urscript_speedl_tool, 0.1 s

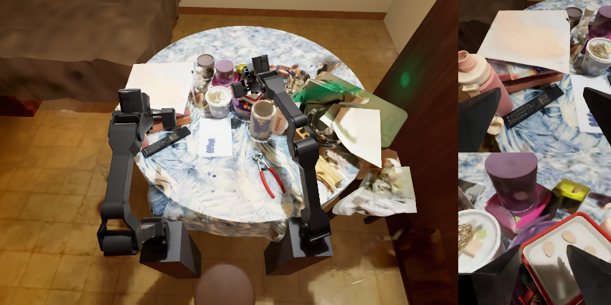R 80 778 801, -29 67 69, 92 0 39, 47. L -264 658 539, -5 63 78, 100 1 6, 86. Camera 940, 0 86 51, 100 0 0

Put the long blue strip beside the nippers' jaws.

speedl(in_tool([0.015, 0.081, 0.008, -0.03, 0.04, 0.02]), a=5) # right
rq_move(116) # right
speedl(in_tool([0.000, 0.000, 0.000, 0.00, 0.00, 0.00]), a=5) # left
rq_move(0) # left
